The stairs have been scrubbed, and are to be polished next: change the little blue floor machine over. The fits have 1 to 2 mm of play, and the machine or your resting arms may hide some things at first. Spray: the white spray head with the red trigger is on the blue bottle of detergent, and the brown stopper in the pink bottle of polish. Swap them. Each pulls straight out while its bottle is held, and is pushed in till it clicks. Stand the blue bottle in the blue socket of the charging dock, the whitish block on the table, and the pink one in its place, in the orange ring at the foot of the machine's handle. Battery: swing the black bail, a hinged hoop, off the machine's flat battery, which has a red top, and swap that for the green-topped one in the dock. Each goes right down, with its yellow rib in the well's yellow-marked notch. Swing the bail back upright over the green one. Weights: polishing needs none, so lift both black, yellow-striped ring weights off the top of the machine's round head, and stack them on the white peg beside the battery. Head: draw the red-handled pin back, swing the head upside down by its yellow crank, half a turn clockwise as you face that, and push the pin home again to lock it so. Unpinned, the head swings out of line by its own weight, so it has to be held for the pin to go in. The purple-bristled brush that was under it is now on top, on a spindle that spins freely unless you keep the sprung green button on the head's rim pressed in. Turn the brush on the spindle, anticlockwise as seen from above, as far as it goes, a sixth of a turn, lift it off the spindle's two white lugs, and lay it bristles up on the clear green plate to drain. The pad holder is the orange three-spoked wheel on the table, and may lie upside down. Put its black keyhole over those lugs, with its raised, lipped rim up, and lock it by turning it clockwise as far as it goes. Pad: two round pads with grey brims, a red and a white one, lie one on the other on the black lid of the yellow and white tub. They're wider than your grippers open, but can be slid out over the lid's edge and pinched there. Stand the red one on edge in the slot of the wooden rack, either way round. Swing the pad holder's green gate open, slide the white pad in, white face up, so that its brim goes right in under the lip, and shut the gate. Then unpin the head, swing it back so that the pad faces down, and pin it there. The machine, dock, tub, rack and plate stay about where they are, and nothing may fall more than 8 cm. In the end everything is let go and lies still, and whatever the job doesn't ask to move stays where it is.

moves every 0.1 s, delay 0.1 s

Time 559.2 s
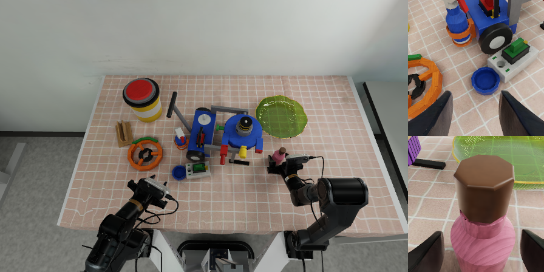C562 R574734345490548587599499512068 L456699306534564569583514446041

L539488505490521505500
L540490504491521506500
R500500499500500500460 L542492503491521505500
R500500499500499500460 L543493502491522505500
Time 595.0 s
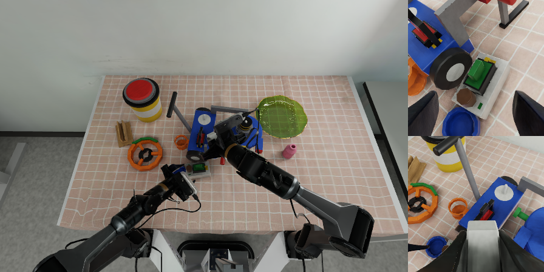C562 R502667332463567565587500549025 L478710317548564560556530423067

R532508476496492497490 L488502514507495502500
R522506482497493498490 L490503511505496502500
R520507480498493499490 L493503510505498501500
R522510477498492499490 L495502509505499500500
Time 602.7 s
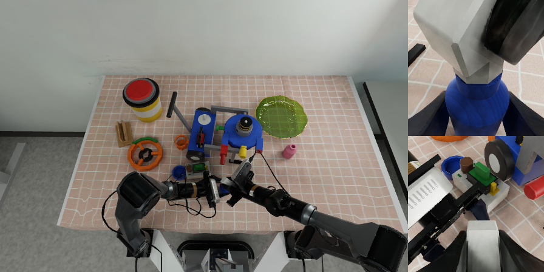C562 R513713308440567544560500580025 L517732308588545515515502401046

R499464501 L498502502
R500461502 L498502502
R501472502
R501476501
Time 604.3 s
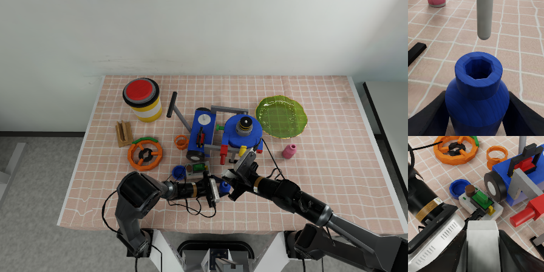C562 R513692308440566544560501580025 L517732308588545515516501401046

R502492501
R501493501
R501494501
R501497501
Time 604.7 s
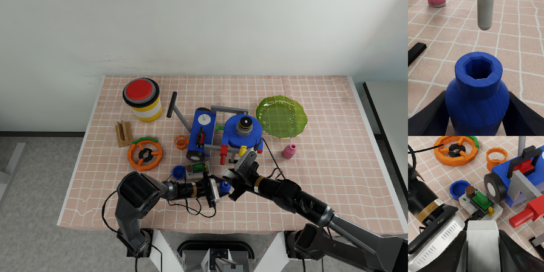C562 R513690308440566545560500580025 L517732308588545515516501401046

hold
hold
hold
R504496503499503500490 L500500500499500500523
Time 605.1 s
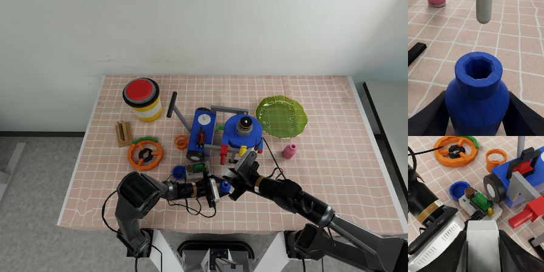C562 R513690308440566545560500580025 L517732308588545515516501401046

R507493506498505499490 L500500500500500500523
R517486512497510497490 L500500500500500500519
R526481517495515496490 L502497499
R523485514496513497490 L502496499
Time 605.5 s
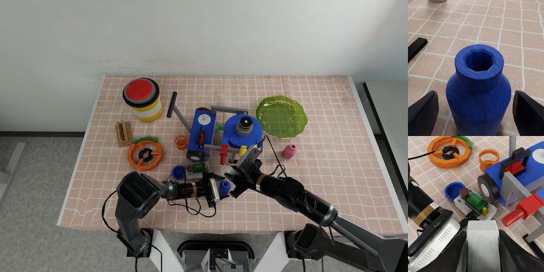C562 R516687311444568548565501576025 L516733309587547515517501401067

R526486514496514497490 L499495498
R530485514496516497490 L495493497
R527486513497514497490 L494494497
R530484512497516498490 L485490493
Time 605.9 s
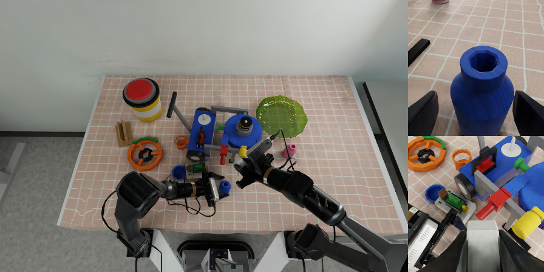C562 R524681315454571553577502564025 L515733310587546516517501402068

R534483512497518497490 L477487491
R529486510498515498490 L479488490
R529487508498515498490 L475486490500500502500
R530486508498516498490 L469484491502499505500
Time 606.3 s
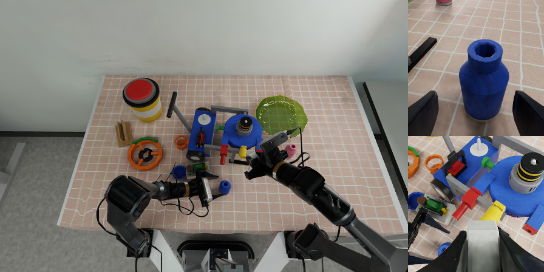C562 R533675319465573559587502549025 L509729309587546517518502402068

R529487507498515499490 L467486492502498506500
R530488507498516499490 L463492493504496509500
R531491508498517499490 L460494494505494511500
R528493507499516499490 L462496495505494511500
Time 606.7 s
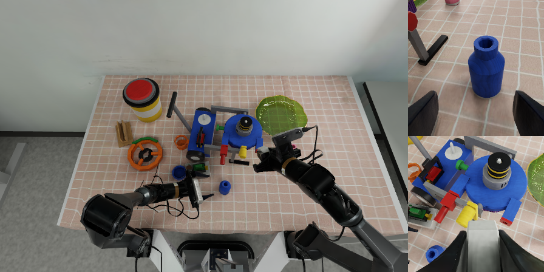C562 R542670321476574562594502534025 L498723308584550523521510403068

R529497511499518499490 L460499496506492513472
R529501515499519499490 L458501497507490514473
R523503513499516499490 L467503497505492511486
R523511518499517498490 L466504500505490511500
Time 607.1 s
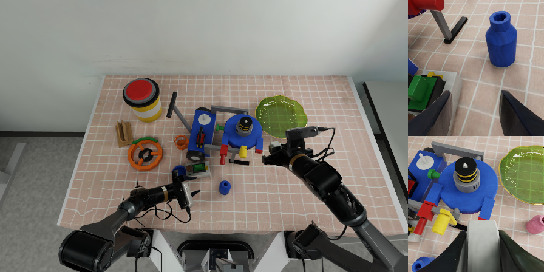C562 R552667324488574566599502515025 L485720308574557535527522406042

R524518524499520497490 L462503502507488512500
R528524529500522497490 L459501507510486513500
R530527531501523497490 L460499512511485513500
R521521523501516497490 L473500510507489509500
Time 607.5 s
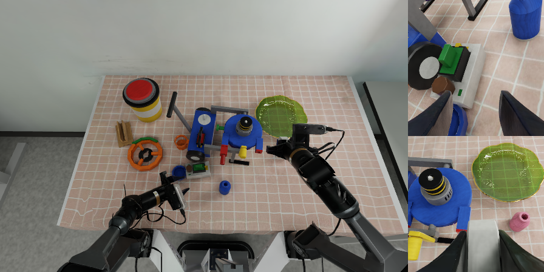C562 R561672332507574567599500489025 L472719311559561553536539415041

R521521522501515498490 L475497514507489507500
R524523523502516497490 L474493519508488507500
R521521520501513497490 L478494516508490506500
R523523519502514497490 L476491519508488507500
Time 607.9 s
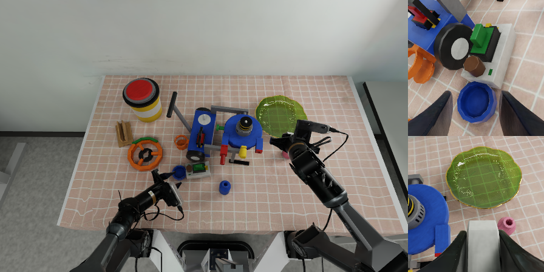C562 R568676338518572567596500473025 L465718316549560563541548422041

R527525520502515497490 L473488523508487508500
R525523518502514498490 L475488522507488508500
R527525518502514498490 L474489520506488508500
R529527518503515497490 L472490517504487509500
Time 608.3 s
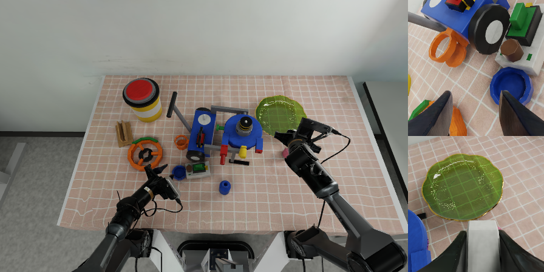C562 R576682344531569565591500458025 L457715322535558574546558433041

R529527516503514497490 L474492515503488509500
R527527514502512498490 L470495511500486511500
R525525512502511498490 L466497508497485512500
R517519508500507498490 L466503500491485512500
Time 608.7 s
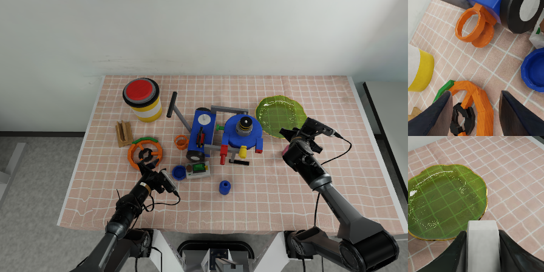C562 R586689349543565562582501443025 L447713327515560579548565442041

R509513504499503498490 L470507493487487511500
R504509501 L481514482481493508500
R503508500 L492517475477497505500
R503509499 L506517470476502501500
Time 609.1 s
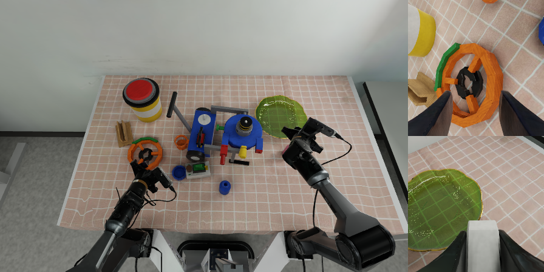C562 R588690350545565562580501440025 L439715325499571570549562438041

R503509499 L514515468477506499500
R502507499 L522511469479509496500
R501504500 L527508471480511494500
L533503481481513492500
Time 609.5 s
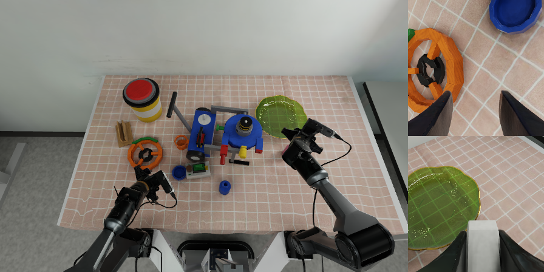C562 R589692350546565561580499440025 L442719315503586550545544422041

L537500489482514492500
L540497503483514491500
L541497512484514490500
L534498514488511492500
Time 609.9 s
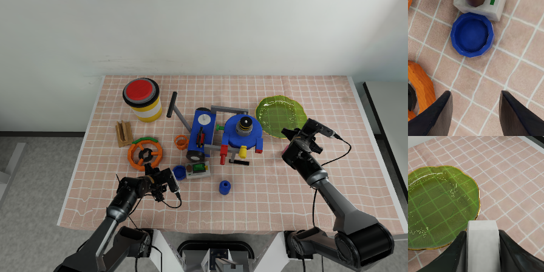C562 R589693350546565561580499440025 L454718314517593532536524410041

L530500516490510492500
L526501517491508493500
L524502517492507493500
L521502514494506494500
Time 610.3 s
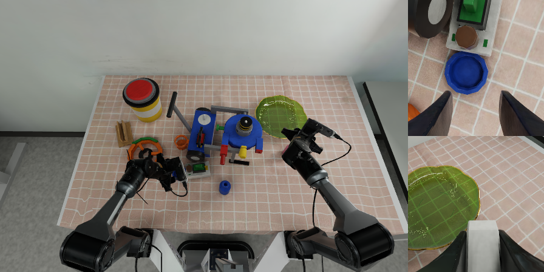C562 R589693350546565561580499440025 L464718320527594519527511404041

L517502511495505495500
L514502508495504496500
L511502506495504496500
L509502504496503497500
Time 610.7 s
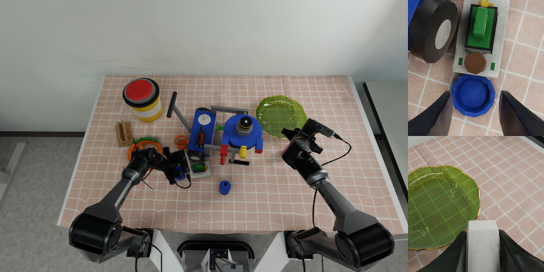C562 R589693350546565561580499440025 L469719325533593514524506403041

L508502503497503497500
L508502503497502497500
L508502503497502497500
L508502503497502497500
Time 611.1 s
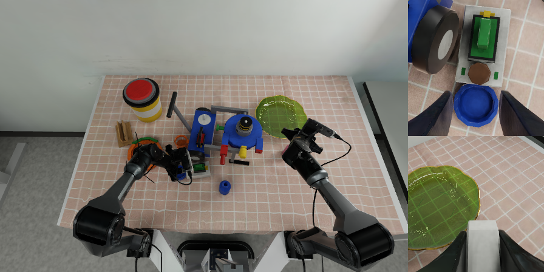C562 R589693350546565561580499440025 L471719327536593512522504402041

L506502501497502498500
L504501499497502499500
L502501497
L501501497
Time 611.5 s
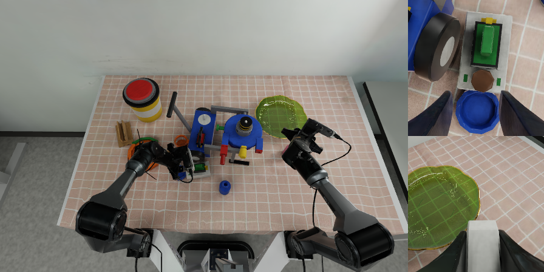C562 R589693350546565561580499440025 L472719329537592510520502402041

L501502497
L501501497
L501501498
hold
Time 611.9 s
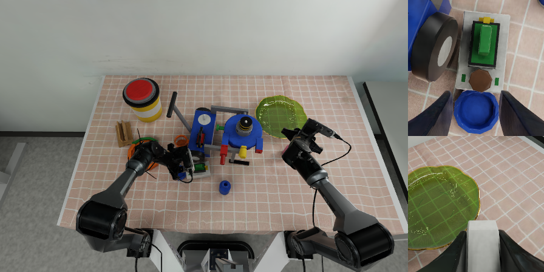C562 R589693350546565561580499440025 L472720328537592508520501402041

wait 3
R499502500 L502503500
R498505501 L503507500
R497511501 L508516501
R496515502 L511525502
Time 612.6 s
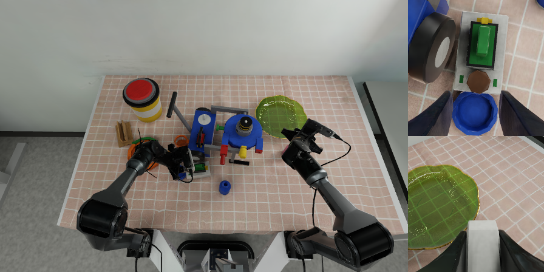C562 R589694350546565560580498440025 L473721328538592507519500402041

R496520502 L511526501
R496523502 L509523500500500500500
R496524501 L506514500
R496524501 L503508499
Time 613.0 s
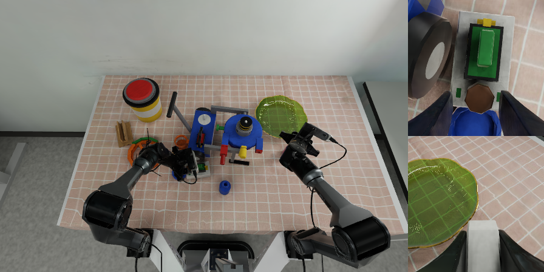C562 R589701350547565559580498440025 L476728329538592507520499402041

R496520501 L502504498
R496515501 L501503498
R497508501 L501503498
R497503501 L500504497
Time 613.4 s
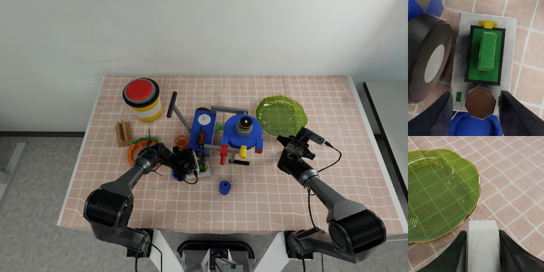C562 R589707350546565560580499440025 L477728329539592507520499402041

R497500500 L500503498500500501460
R497499500 L500502499500500501460
R497500500 L500500500500500500475
L500500500500500500476
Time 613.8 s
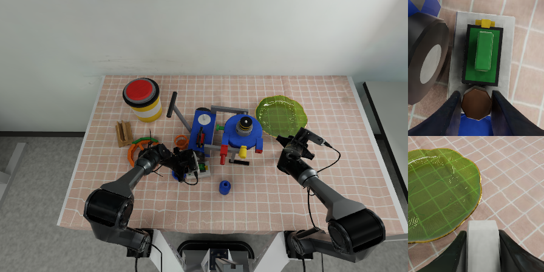C562 R588708350546565561580499440025 L477729328538592507519499402026

L499500500500500500476
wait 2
L499499500
L500497500
L500492500
L499486501
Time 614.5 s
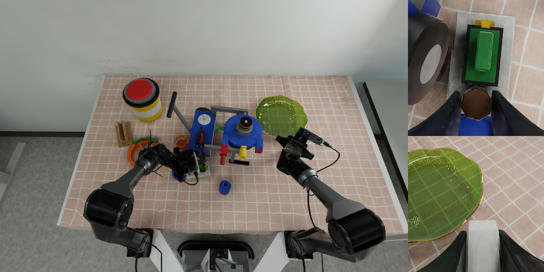C562 R588708350545565561581499441025 L477729328538592507519499402026

L500477500
L501468500
L506462493501502500490
L512460486501504500490
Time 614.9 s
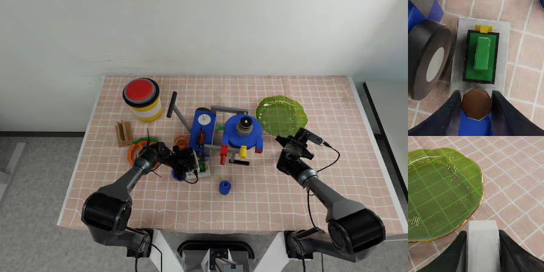C562 R588708350545565561581499441025 L477722328538592507519499402026

L512468485501505500490
L514470480500506500490
L515470476500507500490
L516469475500507500490
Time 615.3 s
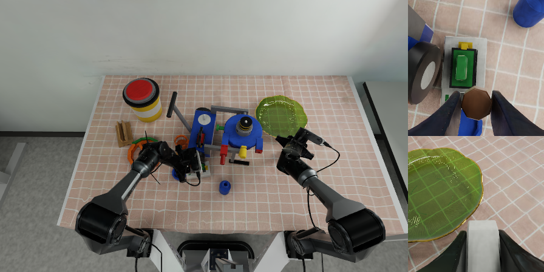C562 R588708350545565561581499441025 L481714323538592504514499401026

L522471475501507500490
L527473477501508500490
L522479484501506500490
L526485490501505499490
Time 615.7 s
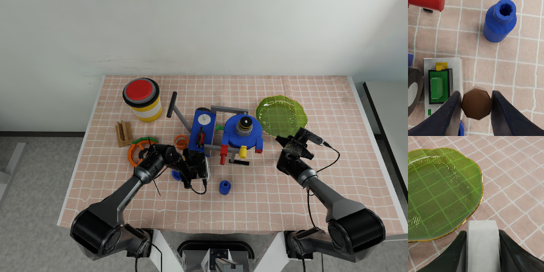C562 R588708350545565561581499441025 L488707315538593500505499400026

L533489493501506499490
L533492495501505500490
L533497495501505500490
L530500497501504500490
